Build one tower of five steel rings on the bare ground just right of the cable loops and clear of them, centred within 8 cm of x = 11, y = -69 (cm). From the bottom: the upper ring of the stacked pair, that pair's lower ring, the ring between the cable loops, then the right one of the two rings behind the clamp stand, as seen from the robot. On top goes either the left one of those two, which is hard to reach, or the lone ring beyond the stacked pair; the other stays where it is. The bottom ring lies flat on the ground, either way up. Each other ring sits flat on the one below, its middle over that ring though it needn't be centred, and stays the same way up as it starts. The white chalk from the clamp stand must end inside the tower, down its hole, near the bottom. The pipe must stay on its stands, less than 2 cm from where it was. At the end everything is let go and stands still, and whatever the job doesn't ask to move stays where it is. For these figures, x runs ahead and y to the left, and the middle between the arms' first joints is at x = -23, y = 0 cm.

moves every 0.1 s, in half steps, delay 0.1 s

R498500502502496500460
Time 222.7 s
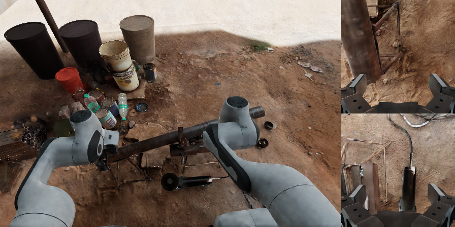C551 R555697359501600500514500401085e569612241 L422698346499600500510500400085e435613228

R498502502502492500460
R495502503504490501460
R497504504504488501469
R495504507508480501478
R493506509510472501487
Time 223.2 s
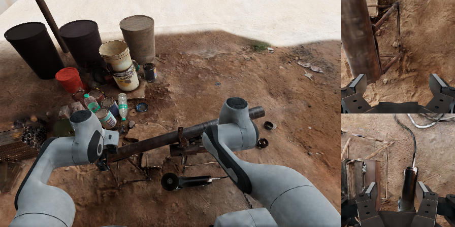C551 R554698360500600503524503403050e570613241 L422698346499600500510500400085e435613228

R488506510512468502500
R488506510510466499500
R490506511512466500500
R490508511512466502500
R491508509512466502500
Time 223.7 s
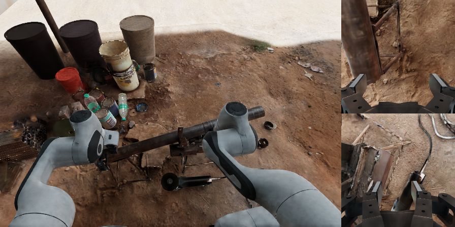C551 R550699363498599513552512415041e575614239 L422698346499600500510500400085e435613228

R491506509510466501500
R490504511512466502500
R490506511512468502500
R490508511512468502500
R488508510510466501500
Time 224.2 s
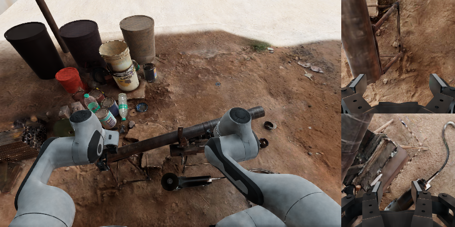C551 R548700365492598520573520435041e580615238 L422698346499600500510500400085e435613228

R490506511510466501500
R491506509512466502500
R488506510512466502500
R489506508512466502500
R490506511510466501500
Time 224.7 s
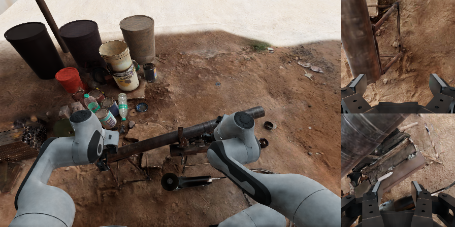C551 R544702368482595527591526468041e587616240 L422698346499600500510500400085e435613228

R490506511510466501500
R490506511510468503500
R488506512510472503500
R493506509508480501500
R495504507506482499500
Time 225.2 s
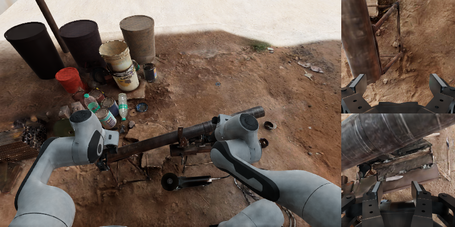C551 R541703370473592528596529495041e594617243 L422698346499600500510500400085e435613228

R493504507506480499500
R493504507506482503500
R497504508504486503500
R499502504502494500500
hold
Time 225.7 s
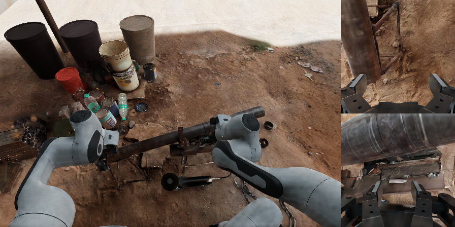C551 R540704372468590528595530512041e597617246 L422698346499600500510500400085e435613228

hold
hold
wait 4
R497514506
R492528511
R493524509
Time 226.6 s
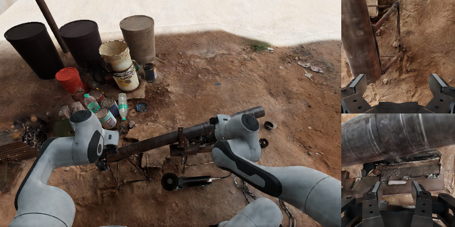C551 R540705373469590529595529512041e597616248 L422698346499600500510500400085e435613228

R491518507500498502500
R493514503
R491520505
R491516505
R493510505
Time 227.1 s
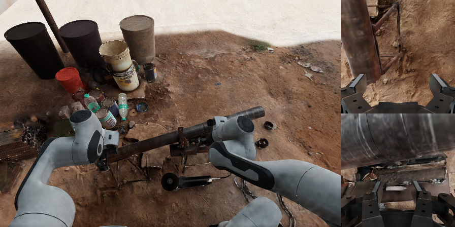C551 R538711374468591528595529513041e595613254 L422698346499600500510500400085e435613228

R495510503
R493514503
R492514503
R494508501
R496504501
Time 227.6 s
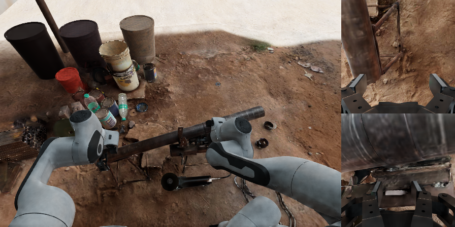C551 R537714375468591528595529513041e594612258 L422698346499600500510500400085e435613228

hold
hold
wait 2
R498500498500498500460
R500500498500498500460
R500502498500500500463
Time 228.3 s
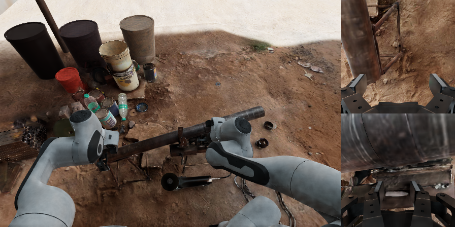C551 R537714376468590528595529514037e594612258 L422698346499600500510500400085e435613228

R500500498500500500469
R500500498500500500468
R500500498500500500468
R515480492
R528460488
R556458492
R571474500
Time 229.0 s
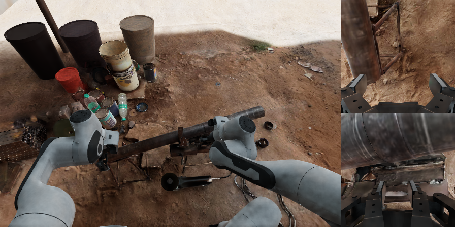C551 R540709374467590528594530514032e596614253 L422698346499600500510500400085e435613228

R576490505
R544492504
R544494501501498496490
R558502503
R582504504503498496490
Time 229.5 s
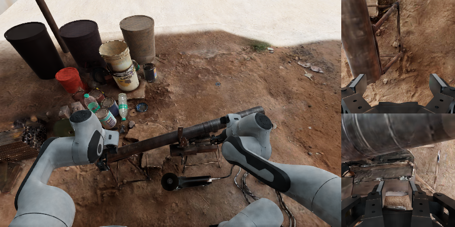C551 R554707375468591528595529514032e598617247 L422698346499600500510500400085e435613228

R556500502
R545506499503498496490
R557512500503498494490
R579518502503498494490
R554512502
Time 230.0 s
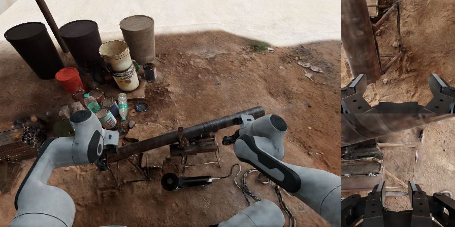C551 R571710375470591530595526516032e598618244 L422698346499600500510500400085e435613228

R546514501503498494490
R557520500503496492490
R577526499505498493490
R551516499
R546514501503498494490
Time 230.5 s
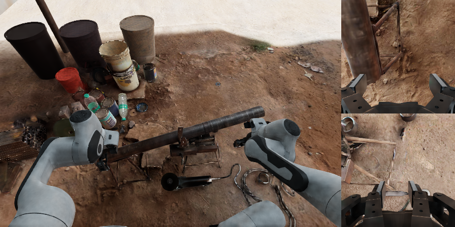C551 R585715375473591532596522519032e598618244 L422698346499600500510500400085e435613228

R557518500503496494490
R577526499503496492490
R553516500
R546516501503498494490e513502508
R556520502505498495490e517504511
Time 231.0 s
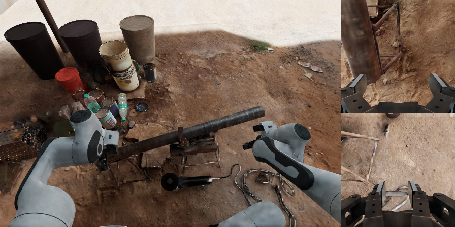C551 R597719374476591533596518522032e599618246 L422698346499600500510500400085e435613228

R575530499505498495490
R548518501
R544520504501498496490
R554526504501496494490
R575536499503498494490
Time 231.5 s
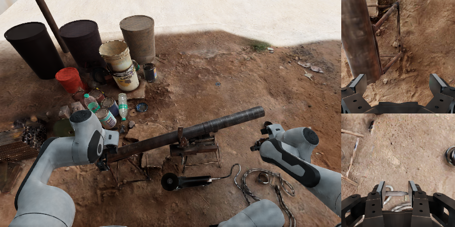C551 R611726374478591535596513524032e602618250 L422698346499600500510500400085e435613228

R546522501
R540522504503498496490
R552530504503496494490
R570540502503498494490
R544526501
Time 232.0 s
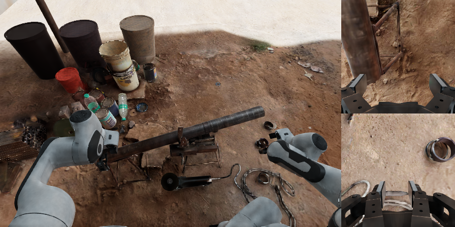C551 R625734374481591537596509526032e607618256 L422698346499600500510500400085e435613228

R540526502501498496490
R550532503
R568544502503498496490
R546528503
R540528502503498496490
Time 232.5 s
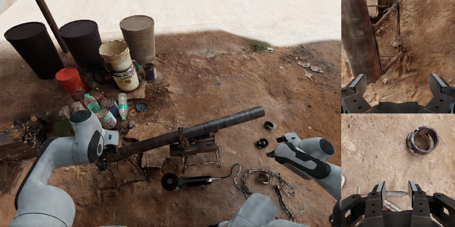C551 R638742375483591538596507528032e614622262 L422698346499600500510500400085e435613228

R550532501
R564542503503498496490e547538511
R544528504e538534500
R540528502503498496490
R542526500
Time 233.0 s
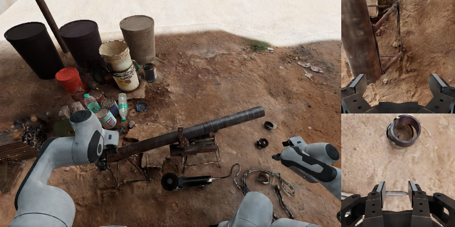C551 R649750375484591539596504529032e623629264 L422698346499600500510500400085e435613228

R546530505
R538526504502498498490
R531518498
R524512500
R520510503
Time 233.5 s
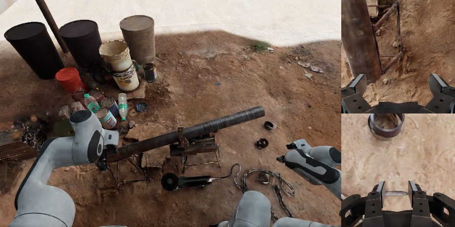C551 R658756375486591540595502530032e627634265 L422698346499600500510500400085e435613228

R516510502
R516510500500498498490
R516510498
R516510500
R514510500
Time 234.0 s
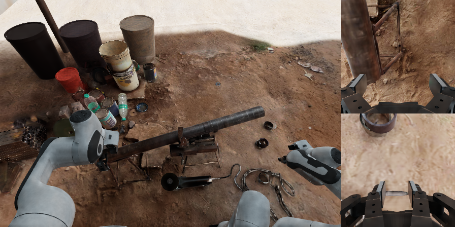C551 R661758375486591540595501531032e629636266 L422698346499600500510500400085e435613228

R510504499
R506500499
hold
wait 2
R502516502
R501530504502500500490
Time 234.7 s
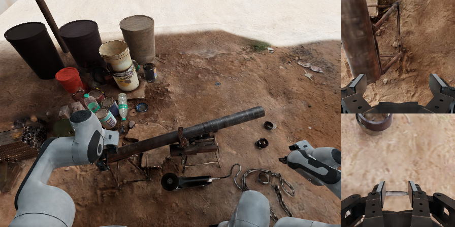C551 R663760375486591540595501531032e631637266 L422698346499600500510500400085e435613228

R501536508
R501522506
R502514502
R502512500
R502516500
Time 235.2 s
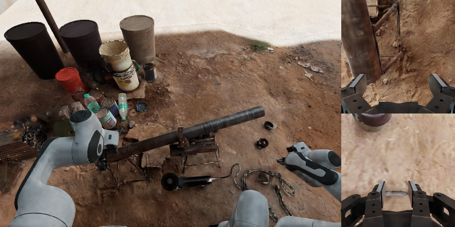C551 R663766376486590541595501531032e633641268 L422698346499600500510500400085e435613228

R504516503
R504516503
R502514502
R500508502500500502516
R502504502500500502516
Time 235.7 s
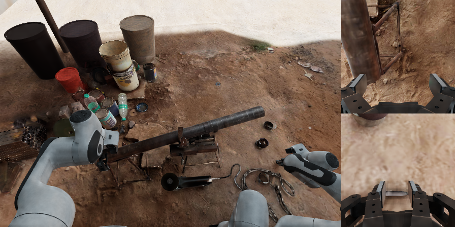C551 R663769376486590541595501531032e635643269 L422698346499600500510500400085e435613228

R504502501500500500516
R502500500502500500509
hold
hold
hold
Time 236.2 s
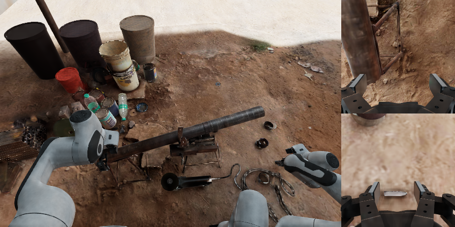C551 R663770376485590541595502531048e635644269 L422698346499600500510500400085e435613228

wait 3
R500480500
R500460500
R487438516498500500537
R473434532496500499537
R460458555498500500534
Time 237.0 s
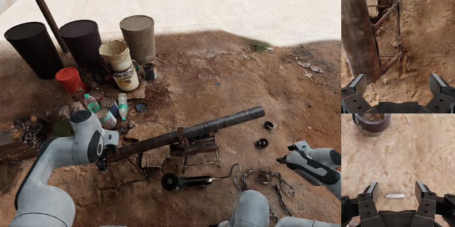C551 R662761378485590541595501531056e632640268 L422698346499600500510500400085e435613228

R461484557498500498525
R466500552498500498517
R473498549498500498508
R478492541e500500530
R483496536e503504523
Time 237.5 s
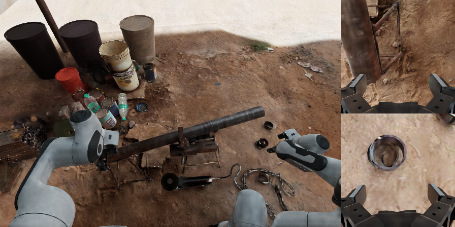C551 R652756392486590540595501532085e630636278 L422698346499600500510500400085e435613228

R486500526
R491500521
R491500519
R494500515
R494498513
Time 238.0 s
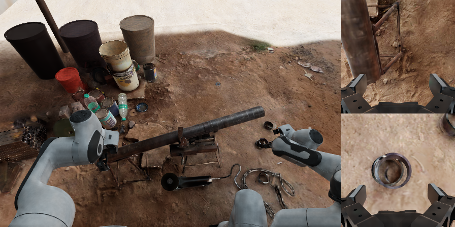C551 R648755398486590540595501532085e630636282 L422698346499600500510500400085e435613228

R496498514498500498500
R496498512
R494500513
R495500509
R501500504
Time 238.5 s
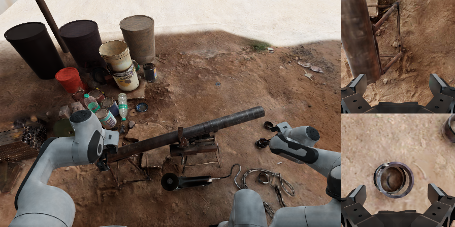C551 R646755402486591540595501532085e630636285 L422698346499600500510500400085e435613228

R504500501
hold
hold
hold
R500508502497500504500
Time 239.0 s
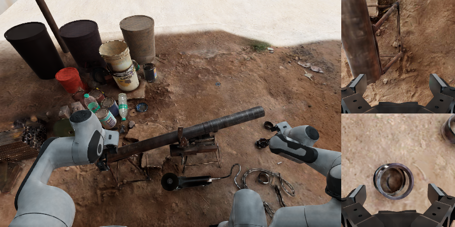C551 R646755402486591540595501532085e629636285 L422698346499600500510500400085e435613228

R497514506497500510500
R496522512499500510500
R496524514501498508500
R494522511
R499514510
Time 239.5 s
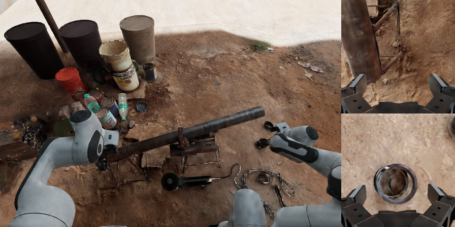C551 R645759403481590538595507532085e633640286 L422698346499600500510500400085e435613228

R501510508
R499512506
R497516508
R499516508
R499512508
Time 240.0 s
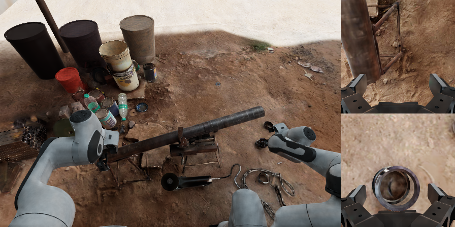C551 R644763405480590538594507532085e634642289 L422698346499600500510500400085e435613228

R499506504
hold
hold
hold
R502502502500500502460
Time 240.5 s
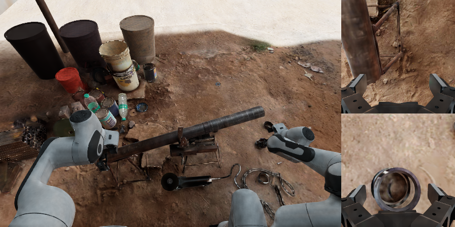C551 R644764405480590538594507532085e634643290 L422698346499600500510500400085e435613228

R502502502500500502460
R500502502500500500460
R498498500500500500460
R498498500500500500460
R500500500500500500460
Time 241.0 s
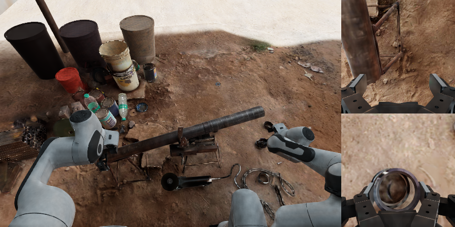C551 R644764406480590538594507532058e634644289 L422698346499600500510500400085e435613228

R500500500500500500460
R505482493500500500460
R510466485
R524472461500498498490
R531494444500496498490
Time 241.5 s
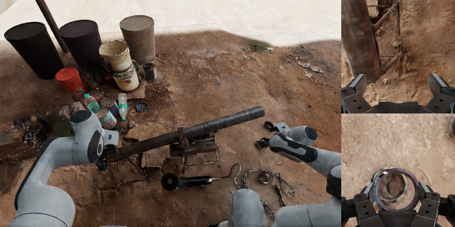C551 R646760404481590538594507532058e634642287 L422698346499600500510500400085e435613228

R528510448502496498490
R527508451502496498490
R529506452501496496490
R532508448
R530508450500496498490e507512454
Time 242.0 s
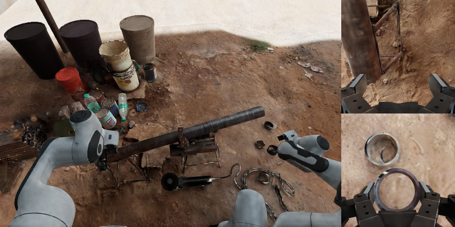C551 R654762389482591538593504535058e634641276 L422698346499600500510500400085e435613228

R522506461e506514460
R519506470502496498490
R518504474
R511502483
R508502487
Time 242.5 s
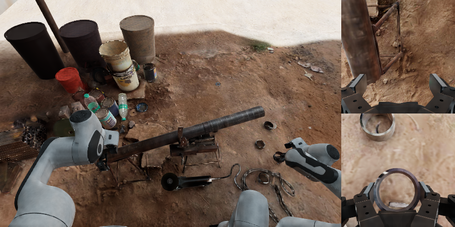C551 R660763380482591538593503538058e634643268 L422698346499600500510500400085e435613228

R508502487
R508502489500498498490
R506502489
R505502491
R506502487
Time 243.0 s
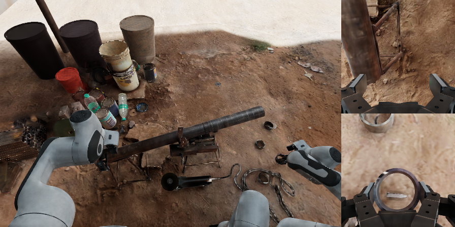C551 R662764377482591538592502538058e634643266 L422698346499600500510500400085e435613228

R505502491
hold
hold
hold
hold
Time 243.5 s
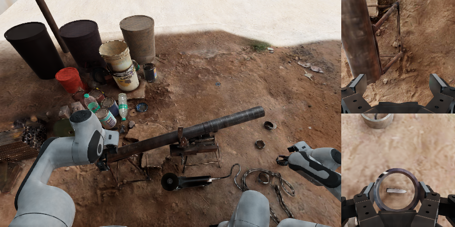C551 R663764375482591538592502539058e634643265 L422698346499600500510500400085e435613228

hold
R502510500
R502518498
R500520498
R500512500
R502510500
R502514500
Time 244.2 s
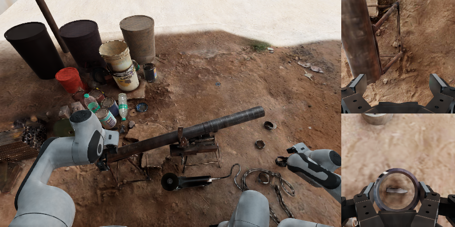C551 R663767375482591538592502539058e635645265 L422698346499600500510500400085e435613228

R502518500
R500512502
R502504500500500500517
R502502500500500500517
R500502500500500500517
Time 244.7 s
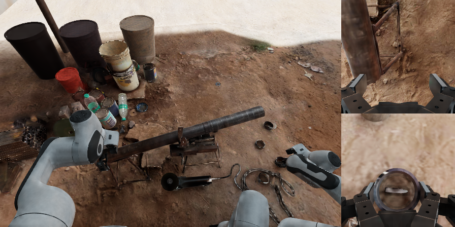C551 R663770375482591538592502539061e636646266 L422698346499600500510500400085e435613228

R500502500500500500511
hold
hold
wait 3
R500480500
R498460502
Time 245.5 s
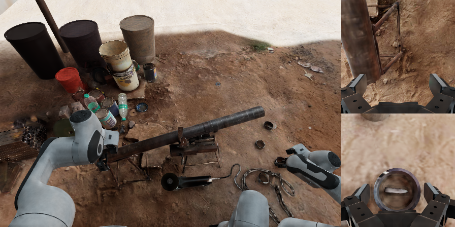C551 R663770375482591538592502539075e636646266 L422698346499600500510500400085e435613228

R481452521498500502510
R464460539497498504510
R466478541497498504507
R470492540
R470500542
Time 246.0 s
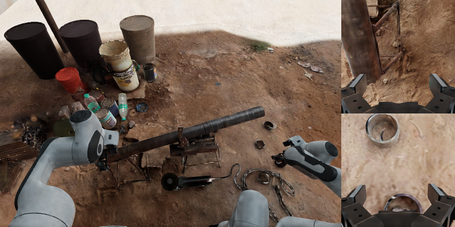C551 R657761383481591537592503540085e634642270 L422698346499600500510500400085e435613228

R460502553498498502500
R462502553e506510539
R474500541e506510527
R477502533500500502500
R480502527
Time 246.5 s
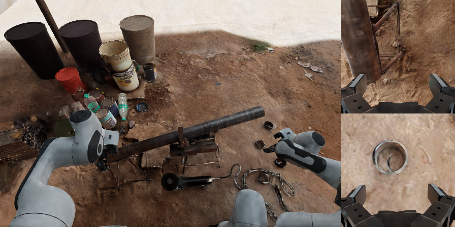C551 R649761394480591536591504540085e635643278 L422698346499600500510500400085e435613228

R489500521
R490500515
R490500513498500502500
R490500513
R490500513
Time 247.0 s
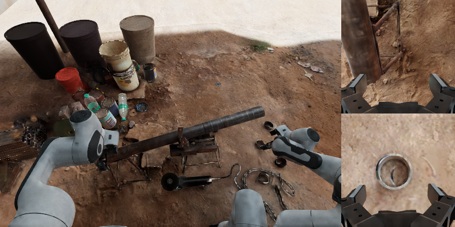C551 R645761400479591535591505541085e635644282 L422698346499600500510500400085e435613228

R492500511
R492500511
R492500513
R495500509
hold
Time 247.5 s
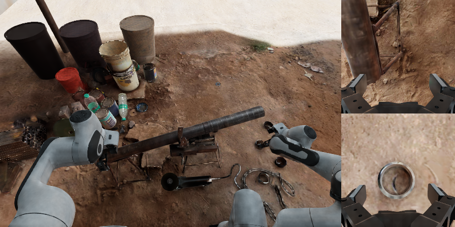C551 R643761402479591535591505541085e635644285 L422698346499600500510500400085e435613228

hold
hold
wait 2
R495512505
R493524509
R492530513
